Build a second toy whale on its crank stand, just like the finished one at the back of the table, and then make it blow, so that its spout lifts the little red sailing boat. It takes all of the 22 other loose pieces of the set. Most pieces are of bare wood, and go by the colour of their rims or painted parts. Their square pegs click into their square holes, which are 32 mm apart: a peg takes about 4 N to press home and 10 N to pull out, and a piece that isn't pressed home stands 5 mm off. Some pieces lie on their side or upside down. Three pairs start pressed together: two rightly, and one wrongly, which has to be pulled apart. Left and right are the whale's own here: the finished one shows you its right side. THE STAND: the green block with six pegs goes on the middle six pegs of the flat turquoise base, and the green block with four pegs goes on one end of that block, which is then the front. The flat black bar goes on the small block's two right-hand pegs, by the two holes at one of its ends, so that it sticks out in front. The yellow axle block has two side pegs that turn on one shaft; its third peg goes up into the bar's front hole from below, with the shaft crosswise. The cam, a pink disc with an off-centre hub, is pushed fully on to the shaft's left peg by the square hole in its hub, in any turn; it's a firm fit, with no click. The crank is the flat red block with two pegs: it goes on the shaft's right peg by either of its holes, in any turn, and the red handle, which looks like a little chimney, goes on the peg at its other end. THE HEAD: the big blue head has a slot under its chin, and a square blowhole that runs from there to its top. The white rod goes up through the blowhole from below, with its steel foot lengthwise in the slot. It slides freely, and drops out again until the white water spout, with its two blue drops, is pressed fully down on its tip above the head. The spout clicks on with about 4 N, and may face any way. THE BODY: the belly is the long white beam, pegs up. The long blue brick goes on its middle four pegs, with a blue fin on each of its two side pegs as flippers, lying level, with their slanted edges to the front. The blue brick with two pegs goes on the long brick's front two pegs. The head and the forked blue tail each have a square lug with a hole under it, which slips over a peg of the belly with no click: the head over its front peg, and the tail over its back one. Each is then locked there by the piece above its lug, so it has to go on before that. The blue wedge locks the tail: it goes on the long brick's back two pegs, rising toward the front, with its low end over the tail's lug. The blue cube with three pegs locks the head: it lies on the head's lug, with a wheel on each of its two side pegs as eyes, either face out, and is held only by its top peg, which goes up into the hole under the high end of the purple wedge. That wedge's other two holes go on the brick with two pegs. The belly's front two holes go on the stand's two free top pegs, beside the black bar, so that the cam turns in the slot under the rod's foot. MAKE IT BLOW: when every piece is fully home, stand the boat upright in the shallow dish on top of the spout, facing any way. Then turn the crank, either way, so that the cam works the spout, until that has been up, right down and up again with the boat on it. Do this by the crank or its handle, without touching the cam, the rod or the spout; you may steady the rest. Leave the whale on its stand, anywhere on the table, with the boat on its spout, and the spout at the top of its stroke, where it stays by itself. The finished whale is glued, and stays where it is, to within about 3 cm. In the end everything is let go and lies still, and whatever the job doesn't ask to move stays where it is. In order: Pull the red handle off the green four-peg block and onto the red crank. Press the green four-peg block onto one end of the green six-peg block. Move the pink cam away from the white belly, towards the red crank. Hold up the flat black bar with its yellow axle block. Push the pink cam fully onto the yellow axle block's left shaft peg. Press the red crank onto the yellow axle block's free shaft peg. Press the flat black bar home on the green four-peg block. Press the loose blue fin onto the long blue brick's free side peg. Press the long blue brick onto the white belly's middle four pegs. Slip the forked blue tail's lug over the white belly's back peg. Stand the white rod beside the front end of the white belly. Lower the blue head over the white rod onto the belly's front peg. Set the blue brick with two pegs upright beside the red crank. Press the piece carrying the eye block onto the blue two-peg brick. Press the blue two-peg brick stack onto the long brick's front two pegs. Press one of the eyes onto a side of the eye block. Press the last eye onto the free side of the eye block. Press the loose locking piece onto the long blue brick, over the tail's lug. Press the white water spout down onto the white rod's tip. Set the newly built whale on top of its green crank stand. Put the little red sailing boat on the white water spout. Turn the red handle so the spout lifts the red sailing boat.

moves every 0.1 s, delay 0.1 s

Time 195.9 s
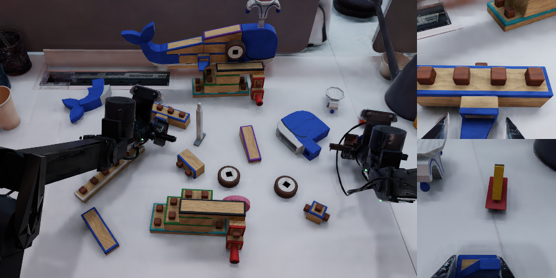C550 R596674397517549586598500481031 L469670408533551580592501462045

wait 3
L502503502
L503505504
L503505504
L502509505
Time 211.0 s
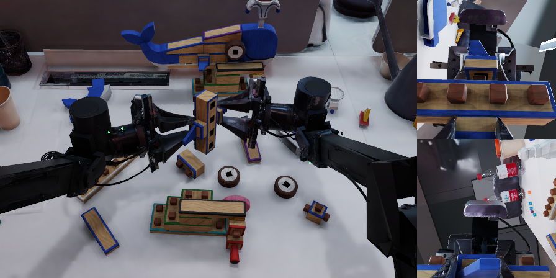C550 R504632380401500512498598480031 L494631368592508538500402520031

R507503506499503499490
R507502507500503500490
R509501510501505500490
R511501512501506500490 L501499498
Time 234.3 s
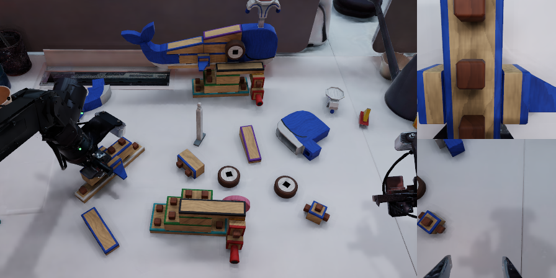C550 R585638336495582557600500509040 L440668367515597518579499439031

L501498502
L501496501
L501496501
L501496501
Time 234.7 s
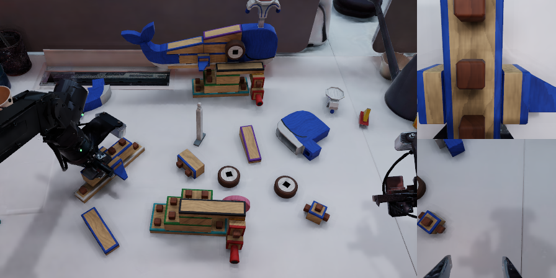C550 R585638336495582557600500509040 L440668367515597519579500439031

L500496501
L500496501
L500496501
L500497501
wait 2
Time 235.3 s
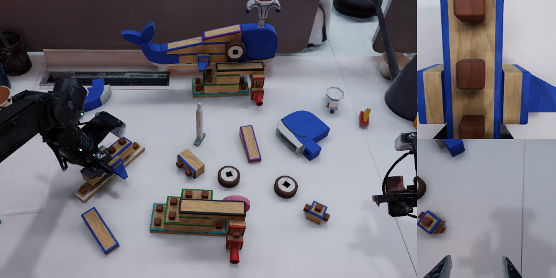C550 R585638336495582557600500509040 L440668367515597520579500439031

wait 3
L500501499
L498502498500501499490
L498502498
L499502499
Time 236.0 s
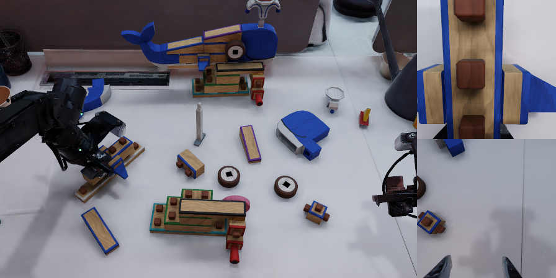C550 R585638336495582557600500509040 L440667367517597520579499439031

L500502499
L500503499
L500504499
L500504499
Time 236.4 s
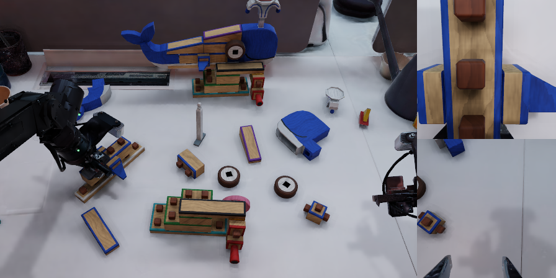C550 R585638336495582557600500509040 L439668367517597520579499439031

L500504499
L500505499
L500506500
L501506500
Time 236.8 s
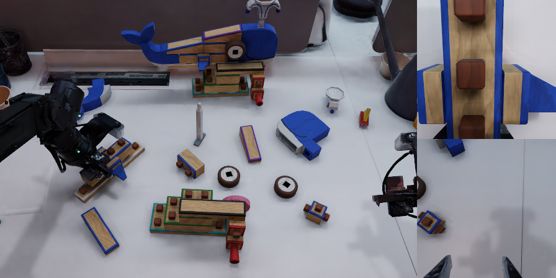C550 R585638336495582557600500509040 L439668367517596520579499439031

L501506500
L500508500
L500507499
L500507499
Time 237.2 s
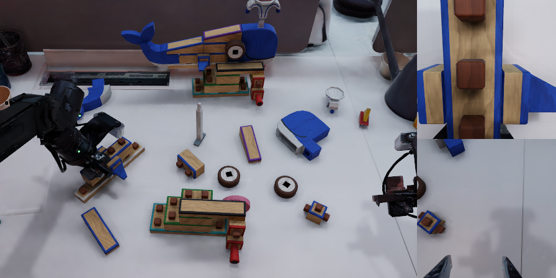C550 R585638336495582557600500509040 L439669367517596521579499439031

L501507498
L501506498
L500506498
L500506498
L500506499
L501506499
L500505499
L500505499
L500504498
L499504498
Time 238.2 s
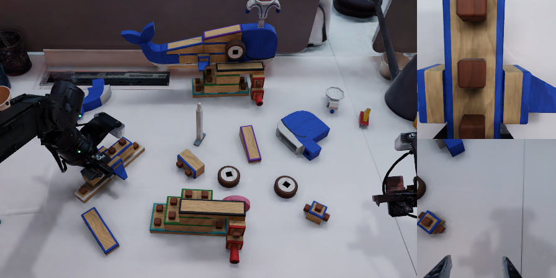C550 R585638336495582557600500509040 L440669367517596521579499439031

L499504498
L500504498
L500504499
L499504498
L499504498
L500504498
L499504498
L499500500
L499497501500500500490
L499495500
L499494499
L499490497
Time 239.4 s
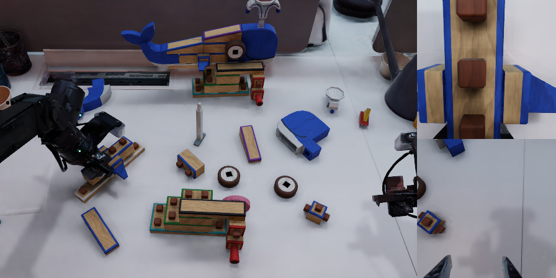C550 R585638336495582557600500509040 L440669368517596521579499439031

L499486496
L499489497
L499491500
L499492502
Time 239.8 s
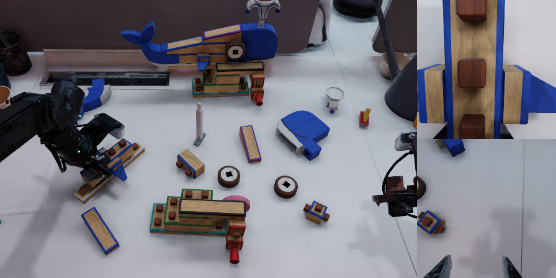C550 R585638336495582557600500509040 L440669366517597519579498439031

L499493502
L499493502
L499492502
L499492502
L499492502
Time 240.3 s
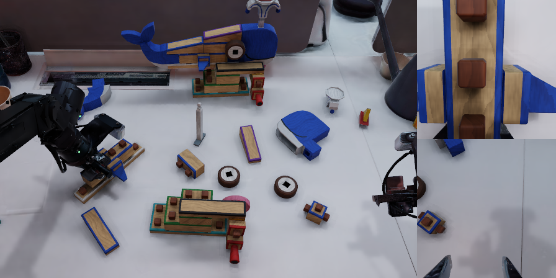C550 R585638336495582557600500509040 L440669366517597519579498439031

L499492502
L499492502
L499494501
L500497501
hold
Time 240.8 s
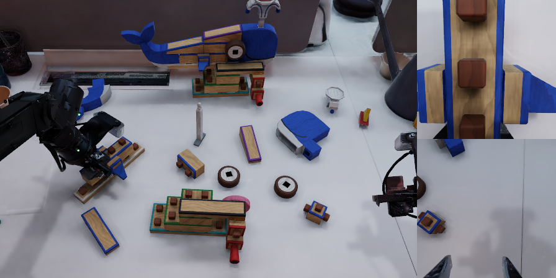C550 R585638336495582557600500509040 L440667367518596520579499439031

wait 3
L499501498
L499502497
L500503497
L500503499
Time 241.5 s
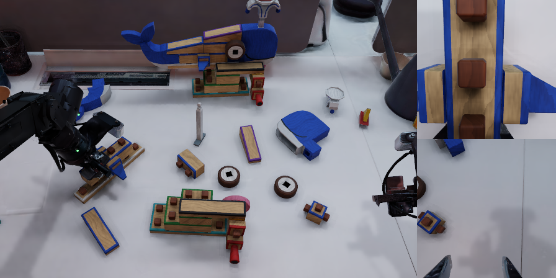C550 R585638336495582557600500509040 L440667366517596520579499439031

L500503500
L500503501
L500503500
L500504500
